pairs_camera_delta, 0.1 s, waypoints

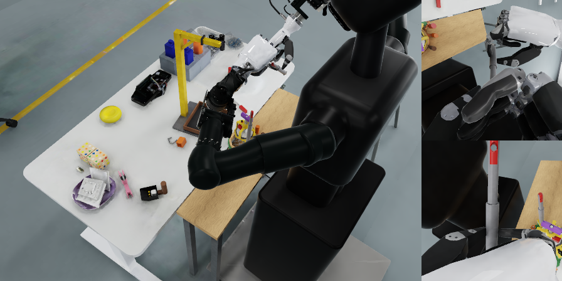R 233 -240 1192, 11 99 -1, -92 10 38, 14, tips -15 126 190, -16 168 199, -26 128 150, -48 134 143, -69 139 137. L 182 -241 1094, 55 13 82, 56 -78 -26, 27, tips 57 131 192, 60 181 201, 60 135 146, 80 139 136, 101 145 128. Camera 1143, 0 -62 -78

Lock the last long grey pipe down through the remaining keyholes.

R: position x=+0 y=+0 z=+0 rotation rx=+0.3 ry=+0.1 rz=+0.0 grip=-14 thumb thumb_x=+0 thumb_y=+0 thumb_z=+0 index index_x=+0 index_y=+0 index_z=+0 | L: position x=+0 y=+0 z=+0 grip=+3 thumb thumb_x=+0 thumb_y=+0 thumb_z=+0 index index_x=+0 index_y=+0 index_z=+0
